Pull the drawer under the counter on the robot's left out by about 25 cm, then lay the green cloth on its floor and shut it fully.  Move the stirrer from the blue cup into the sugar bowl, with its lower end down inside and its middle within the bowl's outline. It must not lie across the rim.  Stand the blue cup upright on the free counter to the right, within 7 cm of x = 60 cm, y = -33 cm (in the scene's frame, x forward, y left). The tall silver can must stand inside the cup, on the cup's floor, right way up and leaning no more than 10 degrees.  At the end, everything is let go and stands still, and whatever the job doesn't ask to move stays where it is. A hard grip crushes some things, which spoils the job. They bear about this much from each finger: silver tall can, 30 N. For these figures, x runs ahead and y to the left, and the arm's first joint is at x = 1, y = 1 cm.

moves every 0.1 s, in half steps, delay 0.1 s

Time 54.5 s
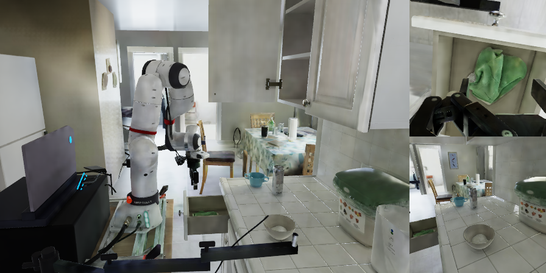C514 R489659585501599486479514597075e462502528

R507498508
R506498511
R503498512
R502498514
R503498512
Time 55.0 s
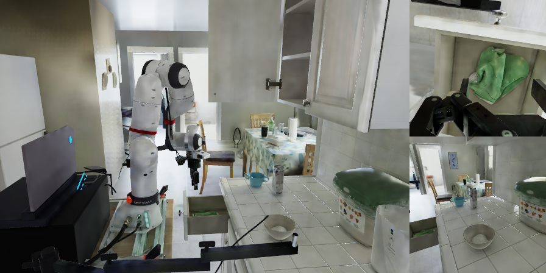C514 R490659584501599486479514597075e462501528

R502498510
R501500507
hold
hold
hold
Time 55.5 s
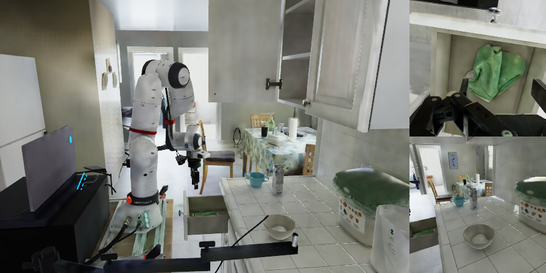C514 R490659585501599487479513597075e462501528

hold
R480502504499504497460
R461504508495506496460
R423506519493510492460
R392510523487512490460
R377516522484514486460
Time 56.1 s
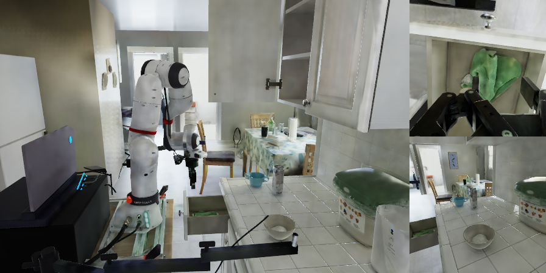C514 R485659588502599487483513598047e461502529

R376522520483514485460
R406546513483512485467
R436568510484510486476
R474592503487506490486
R496610498488504492500
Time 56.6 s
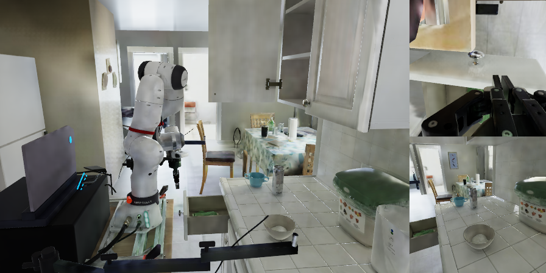C514 R464663592510598481490520597002e460504537

R510622493488504492500
R511626494490502493500
R512616499491502491500
R514602502493500490500
R538574504491498487500
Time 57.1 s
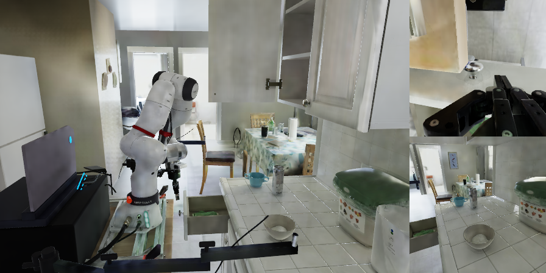C514 R465680591513596476491525596000e470516551

R561550506489494482500
R594530506486492474500
R614518507484488468500
R500500500500500500500
R500500500
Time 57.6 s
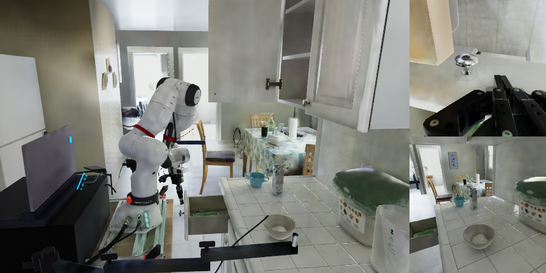C514 R472687593519594473491529595000e473522557

R489500495
R495500491
R499500488
R500500487
R500500487
R509500486496500498500
R518500489495498497500
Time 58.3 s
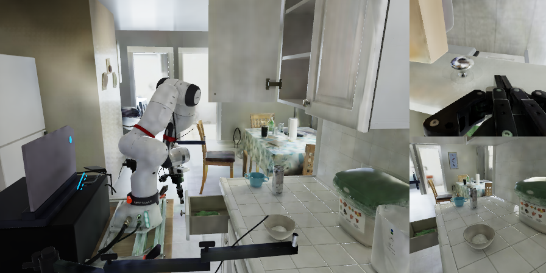C514 R471687594518595474492528596000e473522557

R528502491494498495500
R539502492493498492500
R561502493489494486500
R579504495487492481500
R607506497481488474500
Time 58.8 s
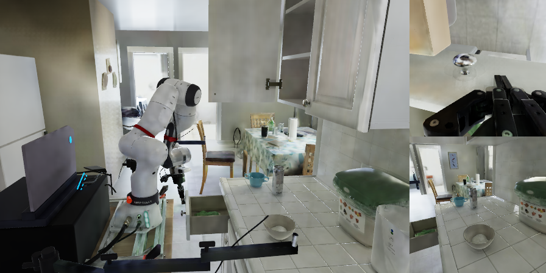C514 R474687593519594473492529595000e473522557

R631508499479486468500
R642510502477484463500
R647512502477482463500
R646512504476482462500
R644514503476482462500
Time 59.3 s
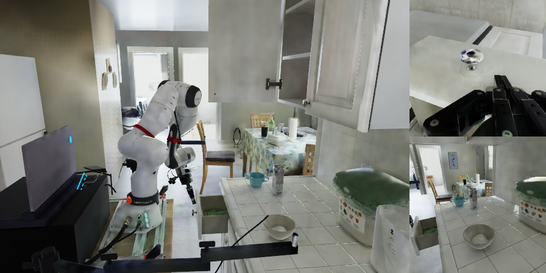C514 R491687593534588467491539592000e473525560

R641514504476482460500
R641514504478482461500
R642512507478482461500
R642512507478482461500
R628510509480484467500
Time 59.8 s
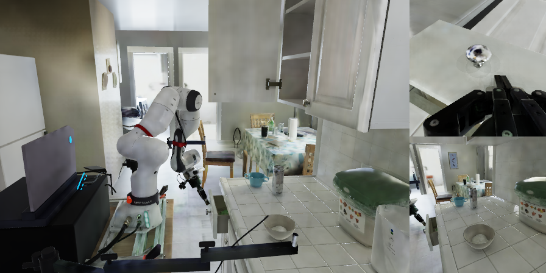C514 R511688593551577461491550586000e474531565

R615508509481486469500
R594506511486488478500
R579504510489490482500
R570500511492490485500
R566498511493492486500
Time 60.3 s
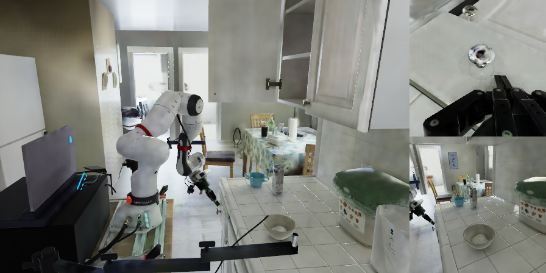C514 R525689593560569459493556583000e475537568

R564498510492492488500
R563498512494492489500
R555498510494492489500
R547498508496492489500
R540498510495494491500
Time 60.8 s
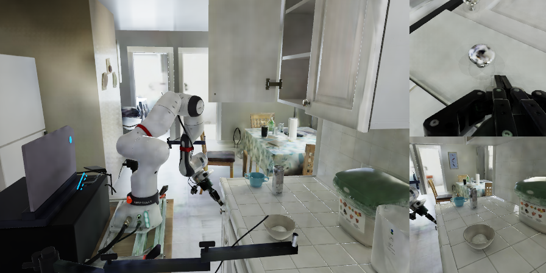C514 R530689593561568459493557582000e476538568

R535498510495494491500
R533498509495494491500
R533498509495494491500
R530498507495494491500
R522498506496496494500
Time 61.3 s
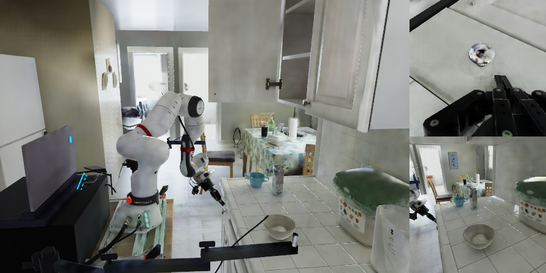C514 R532689594563566459493557582000e477539568

R515498505498498495500
R515496505
R515496505
R499488497502500501500
R483478490506502505500
R448458474513508515500
R416438457519514524500
R391412445528518535540
